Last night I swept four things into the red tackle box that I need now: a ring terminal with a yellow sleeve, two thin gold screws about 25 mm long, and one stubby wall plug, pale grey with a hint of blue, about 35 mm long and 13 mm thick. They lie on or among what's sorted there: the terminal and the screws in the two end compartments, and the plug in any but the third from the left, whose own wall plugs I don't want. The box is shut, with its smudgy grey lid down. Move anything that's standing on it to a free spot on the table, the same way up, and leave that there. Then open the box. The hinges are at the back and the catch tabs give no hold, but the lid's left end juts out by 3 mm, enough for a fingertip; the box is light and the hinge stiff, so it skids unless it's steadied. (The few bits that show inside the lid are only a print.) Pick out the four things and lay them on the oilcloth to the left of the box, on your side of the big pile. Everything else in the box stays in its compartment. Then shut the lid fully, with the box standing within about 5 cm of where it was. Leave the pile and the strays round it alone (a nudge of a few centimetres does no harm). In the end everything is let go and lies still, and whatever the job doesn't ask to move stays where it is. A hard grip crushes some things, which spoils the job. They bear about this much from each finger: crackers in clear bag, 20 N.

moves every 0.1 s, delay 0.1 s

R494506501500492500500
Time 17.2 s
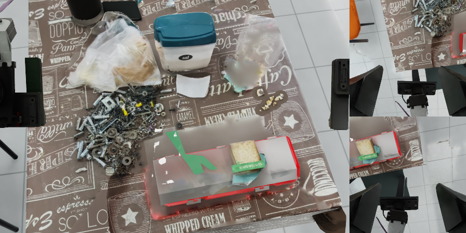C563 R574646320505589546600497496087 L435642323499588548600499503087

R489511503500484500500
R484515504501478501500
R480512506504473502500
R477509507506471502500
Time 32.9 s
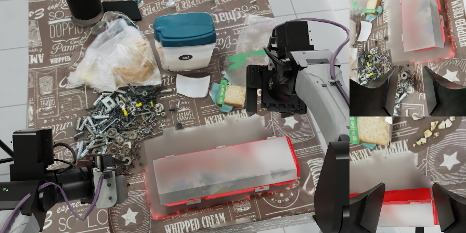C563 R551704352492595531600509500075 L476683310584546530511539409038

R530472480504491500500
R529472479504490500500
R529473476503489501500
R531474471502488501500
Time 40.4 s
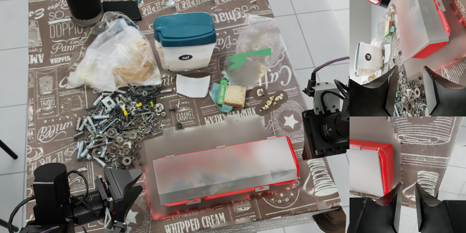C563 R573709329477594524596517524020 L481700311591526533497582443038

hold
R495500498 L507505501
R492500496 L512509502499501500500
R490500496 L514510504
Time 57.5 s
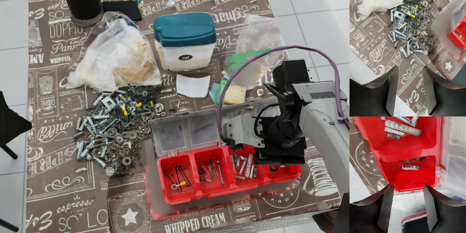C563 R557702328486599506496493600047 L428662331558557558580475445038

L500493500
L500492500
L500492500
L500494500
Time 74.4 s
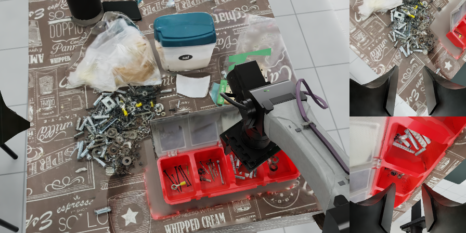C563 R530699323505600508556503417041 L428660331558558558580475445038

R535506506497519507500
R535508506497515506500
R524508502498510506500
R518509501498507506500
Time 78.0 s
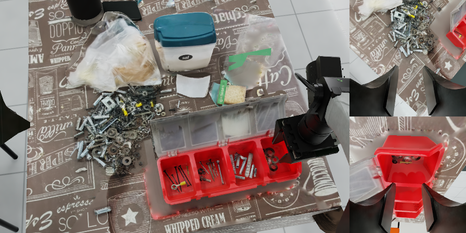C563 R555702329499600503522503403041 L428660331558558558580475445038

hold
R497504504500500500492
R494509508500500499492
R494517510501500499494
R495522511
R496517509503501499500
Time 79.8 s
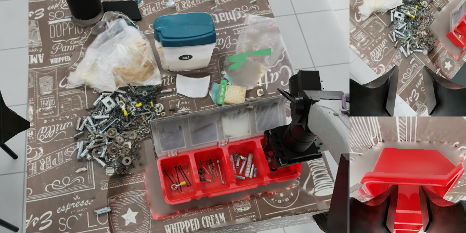C563 R551716330498600501523501403033 L428660331558558558580476445038

R498503502
R498502502
R498501502
R498501502
R498501502
R498501502
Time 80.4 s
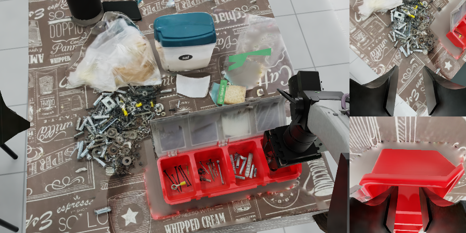C563 R551716330498600501523501403033 L428660331558558558580476445038

R499501502
hold
hold
hold
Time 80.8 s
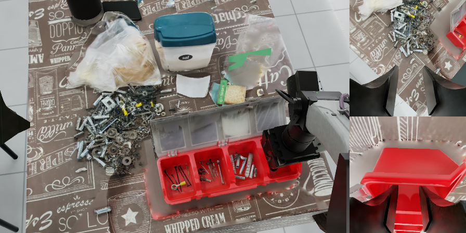C563 R550717331498600502522502403033 L428660331558558558580476445038

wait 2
R502503500
R502505500
R502506500
R502505501
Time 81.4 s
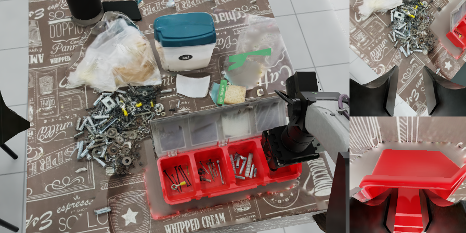C563 R551718330499600501522501402033 L428660331558558558580476445038

R502503501
R502502502
R502501501
R502501501
R502501501
R502501501
R502501501
R501501501
hold
R501501500500500500487
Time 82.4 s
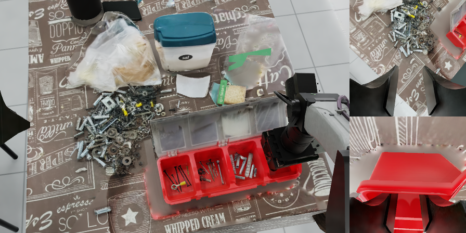C563 R551719330499600501522501402033 L428660331558558558580476445038

R501501500499500500487
R501501499499500500491
R500501497498500500495
R500501497498500500495
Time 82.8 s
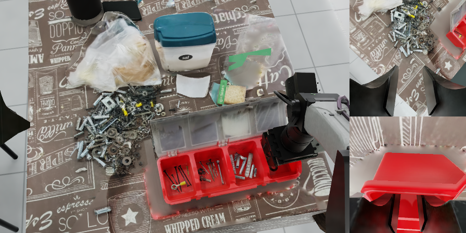C563 R551719331499600503522503403025 L428660331558558558580476445038

R500501497498500500495
R500501497498500500505
R500501497
R500501497
R500501498
R500501498
R500501497
R500501497
R500501498
R501491497
R502481496
R506465495
R510450495
R507432496
R502419494
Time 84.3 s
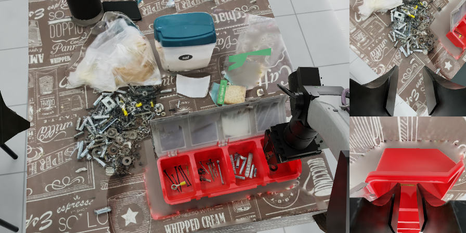C563 R552714331499600499521499402025 L428660331558558558580476445038

R491430491503492500500
R484448486502485500500
R475470480500478500500
R469479481500474500500
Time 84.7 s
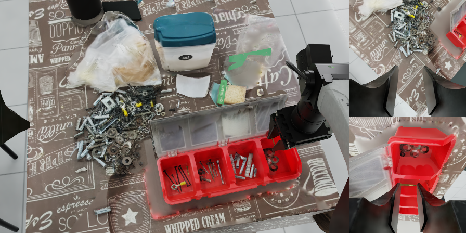C563 R550699332499600501528501404025 L428660331558558558580476445038

R467480486502472500500
R468480489504472500500
R469480491504472500500
R469481492505472500500
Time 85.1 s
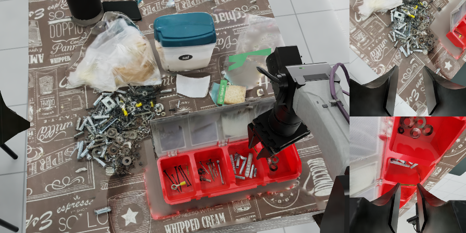C563 R540699327500600499553499415025 L428660331558558558580476445038

R469482492504472500500
R469484492504472500500
R469485493503472500500
R469488493503472500500
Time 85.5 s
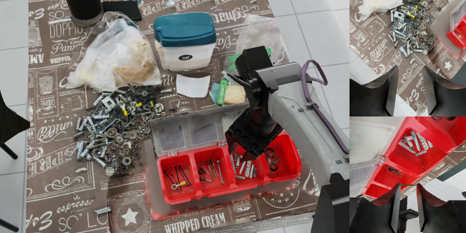C563 R530697325500600502574502433025 L428660331558558558580476445038

R470490492502472499500
R470490492502472499500
R469489493502472500500
R469488493502472500500
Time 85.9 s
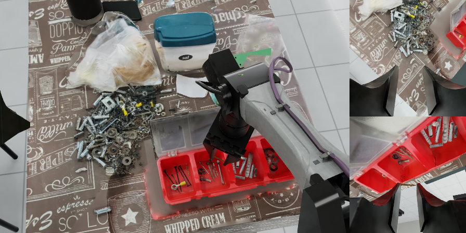C563 R520697322500600503590502457025 L428660331558558558580476445038

R470489492502472500500
R470489492502472499500
R470489492502472499500
R470489492502471499500
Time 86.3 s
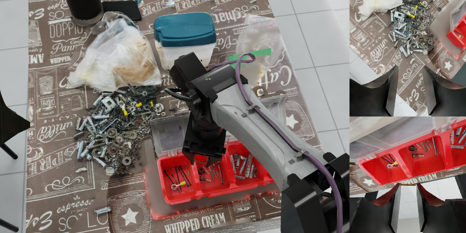C563 R510697320499600504599502483025 L428660331558558558580476445038

R471489491501471499500
R471489491501472499500
R473489491501472499500
R474490491501472499500
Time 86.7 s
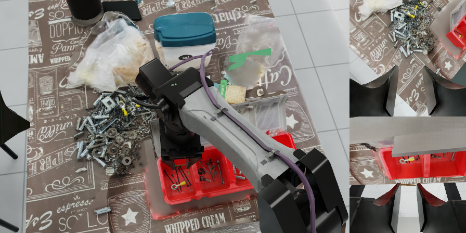C563 R500697318499600505599501512025 L428660331558558558580476445038

R477491492501471499500
R479492493501471499500
R476496492501472499500
R471499490501474499500
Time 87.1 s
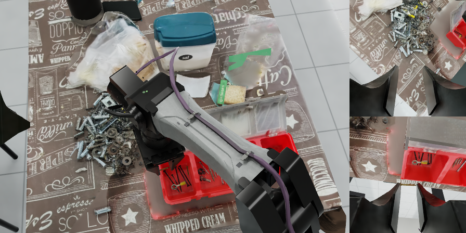C563 R492698317498600506592500538025 L428660331558558558580476445038

R467507489501478500500
R466513489501482500500
R467517491501486501500
R473510498502491503500
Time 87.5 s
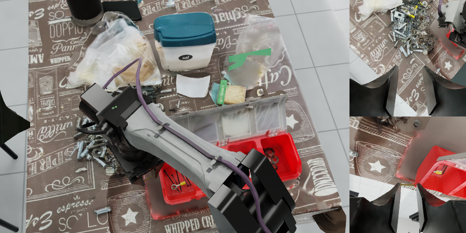C563 R483704312500600504582498557025 L428660331558558558580476445038

R472509501503491504500
R471508502504491505500
R470509502504491505500
R472509500503491505500
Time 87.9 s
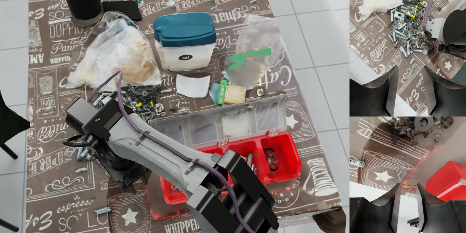C563 R477711311501600503577497564025 L428660331558558558580476445038

R475506501503493505500
R480500504504495505500
R483498504504496505500
R486498504503497505500
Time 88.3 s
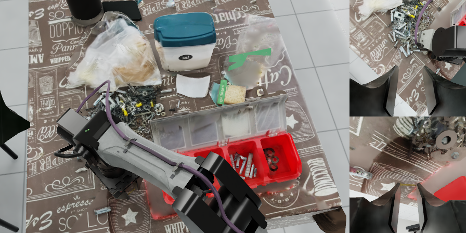C563 R474716309501600503573497568025 L428660331558558558580476445038

R487500504503498505500
R488502503502498504500
R490504502502498504500
R491506501501498503500
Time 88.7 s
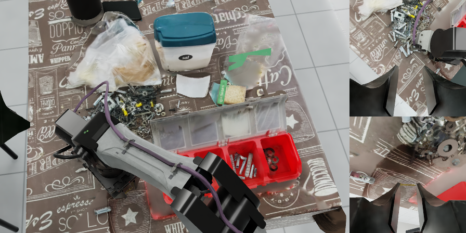C563 R472718310499600505573497569025 L428660331558558558580476445038

R492504500501498503500
R493501499501498502500
R494499499
R494498499
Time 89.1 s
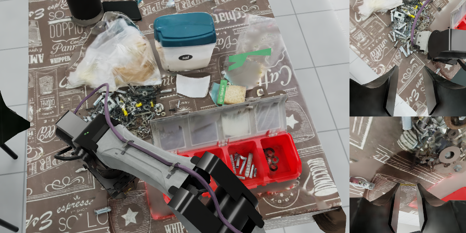C563 R471719311499600505572497569025 L428660331558558558580476445038

R494498499
R494497499
R495497499
R496497500
R497497501
